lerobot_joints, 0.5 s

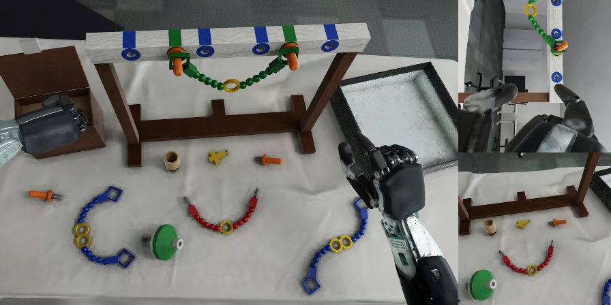R joints -19 -43 5 -109 50 -7 -27, 393 -224 266, 82 57 9, -10 0 99, 45, tips 10 8 127, 9 81 144, -2 35 87, -18 32 83, -36 29 82. L joints -69 64 -64 -72 -94 -13 21, 504 259 139, 77 -13 -63, -16 -99 1, 20, tips -8 12 126, -5 64 143, 4 34 85, 21 31 80, 37 31 78. Camera 154 1 757, 40 -7 -91, -1 -100 7
{"right_j1.pos": -19.2, "right_j2.pos": -42.6, "right_j3.pos": 4.7, "right_j4.pos": -108.8, "right_j5.pos": 49.9, "right_j6.pos": -7.4, "right_j7.pos": -27.0, "right_grip.pos": 47, "right_thumb_x.pos": 9.7, "right_thumb_y.pos": 8.3, "right_thumb_z.pos": 126.8, "right_index_x.pos": 8.9, "right_index_y.pos": 81.2, "right_index_z.pos": 143.6, "right_middle_x.pos": -1.9, "right_middle_y.pos": 35.5, "right_middle_z.pos": 86.5, "right_ring_x.pos": -18.4, "right_ring_y.pos": 31.8, "right_ring_z.pos": 83.3, "right_little_x.pos": -35.8, "right_little_y.pos": 29.5, "right_little_z.pos": 81.9, "left_j1.pos": -69.1, "left_j2.pos": 63.5, "left_j3.pos": -64.5, "left_j4.pos": -72.4, "left_j5.pos": -94.2, "left_j6.pos": -13.4, "left_j7.pos": 21.3, "left_grip.pos": 21, "left_thumb_x.pos": -7.6, "left_thumb_y.pos": 11.6, "left_thumb_z.pos": 126.4, "left_index_x.pos": -4.6, "left_index_y.pos": 63.8, "left_index_z.pos": 143.2, "left_middle_x.pos": 4.4, "left_middle_y.pos": 33.5, "left_middle_z.pos": 84.6, "left_ring_x.pos": 20.6, "left_ring_y.pos": 31.1, "left_ring_z.pos": 80.5, "left_little_x.pos": 37.1, "left_little_y.pos": 31.2, "left_little_z.pos": 77.7}

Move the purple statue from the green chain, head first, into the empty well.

{"right_j1.pos": -19.2, "right_j2.pos": -42.6, "right_j3.pos": 4.7, "right_j4.pos": -108.8, "right_j5.pos": 49.9, "right_j6.pos": -7.4, "right_j7.pos": -27.0, "right_grip.pos": 44, "right_thumb_x.pos": 9.7, "right_thumb_y.pos": 7.7, "right_thumb_z.pos": 126.8, "right_index_x.pos": 8.9, "right_index_y.pos": 81.6, "right_index_z.pos": 143.5, "right_middle_x.pos": -1.9, "right_middle_y.pos": 35.5, "right_middle_z.pos": 86.5, "right_ring_x.pos": -18.4, "right_ring_y.pos": 31.8, "right_ring_z.pos": 83.3, "right_little_x.pos": -35.8, "right_little_y.pos": 29.5, "right_little_z.pos": 81.9, "left_j1.pos": -70.9, "left_j2.pos": 61.3, "left_j3.pos": -63.9, "left_j4.pos": -66.1, "left_j5.pos": -94.1, "left_j6.pos": -14.4, "left_j7.pos": 25.9, "left_grip.pos": 0, "left_thumb_x.pos": -7.5, "left_thumb_y.pos": 11.4, "left_thumb_z.pos": 126.4, "left_index_x.pos": -4.6, "left_index_y.pos": 64.3, "left_index_z.pos": 143.3, "left_middle_x.pos": 4.4, "left_middle_y.pos": 33.5, "left_middle_z.pos": 84.6, "left_ring_x.pos": 20.6, "left_ring_y.pos": 31.1, "left_ring_z.pos": 80.5, "left_little_x.pos": 37.1, "left_little_y.pos": 31.2, "left_little_z.pos": 77.7}
